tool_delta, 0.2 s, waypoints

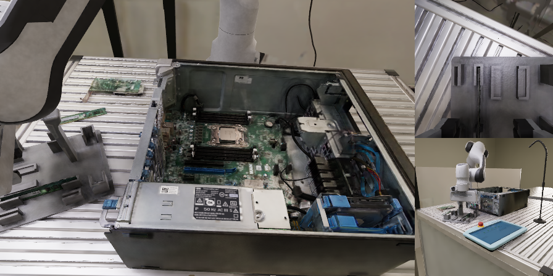R -330 376 272, 0 100 0, -42 0 91, 48. Camera 478, 3 73 68, 100 -5 0

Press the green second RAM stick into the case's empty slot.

R500494501500500500499
